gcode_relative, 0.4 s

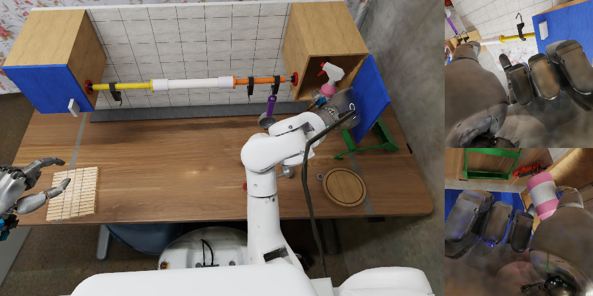R 528 -327 322, 71 -3 -71, 4 100 0, 37, tips -47 -142 241, -45 -189 241, -19 -147 138, 2 -149 134, 22 -156 126. L 344 356 288, 63 -62 -47, 69 15 71, 32, tips -73 147 226, -72 188 226, -35 155 128, -17 158 123, 1 165 116. Camera 19 -17 903, 52 -2 -85, -5 -100 0

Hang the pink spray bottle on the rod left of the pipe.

T1 G91 G1 X-10.2 Y-0.1 Z0.3 A0.0 B0.0 C0.0 S0.0
T2 G91 G1 X0.0 Y0.0 Z0.0 A0.0 B0.0 C0.0 S34.2
